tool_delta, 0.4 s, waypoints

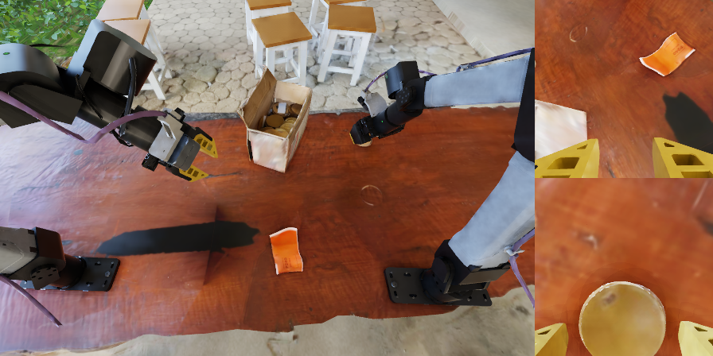R 288 520 497, -15 90 40, 93 -1 36, 63. L -113 323 245, 73 68 -10, -45 36 -82, 28. Camera 552, -2 84 55, 100 2 0

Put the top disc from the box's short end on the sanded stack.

R506501467501499500501 L500500500500500500500
